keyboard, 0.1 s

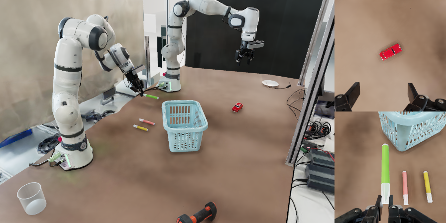R -167 683 1408, 47 84 -26, -46 -1 -89, 14. L 517 522 1531, -1 100 -1, -91 -1 -41, 80. Camera 857, 0 50 86, 100 0 0

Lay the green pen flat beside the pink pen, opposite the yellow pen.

R> d1 f13 w1 x14 L> f4 e1
